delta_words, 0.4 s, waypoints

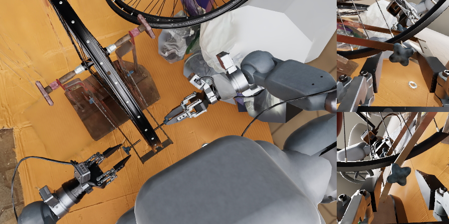R 1 1219 174, -86 14 -49, -13 88 46, 45. L -128 1217 81, 78 4 63, 60 -34 -72, 44. Camera 1428, 0 99 16, 100 0 0

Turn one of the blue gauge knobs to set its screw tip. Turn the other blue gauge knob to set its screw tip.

R right 1 down 1 tipaway 41 ccw 7 tipleft 24 open 1 L right 2 near 1 tipnear 38 ccw 1 tipright 30 open 1
